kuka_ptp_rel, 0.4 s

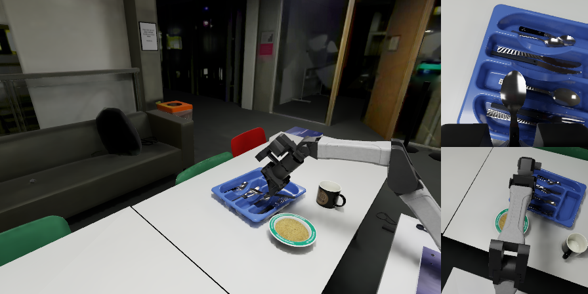R joints 10 134 126 -48 6 2, 549 78 122, 57 0 -82, 9 -99 6, 10. Camera 187 779 637, 62 -68 -39, -73 -68 2

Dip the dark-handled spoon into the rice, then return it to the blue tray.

PTP_REL {A1 -1.95, A2 6.15, A3 0.99, A4 12.29, A5 1.59, A6 2.64}
GRIP(0.0)
